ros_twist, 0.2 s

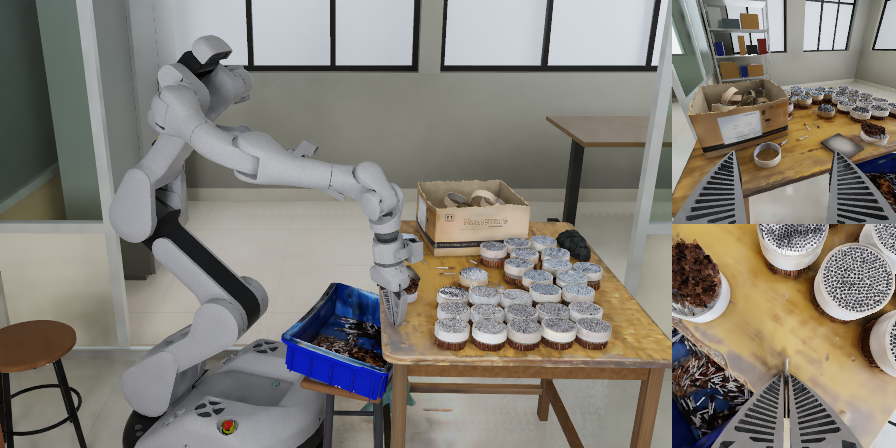R 637 -223 15, 9 13 -99, 83 -57 1, 3. L 336 269 183, 93 2 -38, 2 -100 -1, 119. Camera 1021 -1732 843, -32 88 -34, 94 34 0

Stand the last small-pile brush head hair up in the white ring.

right_twist: {linear: {x: 0.002, y: 0.000, z: 0.036}, angular: {x: -0.03, y: 0.00, z: 0.01}}
right_gripper: {position: 0.000}
left_twist: {linear: {x: 0.000, y: 0.000, z: 0.000}, angular: {x: 0.00, y: 0.00, z: 0.00}}
left_gripper: {position: 0.119}
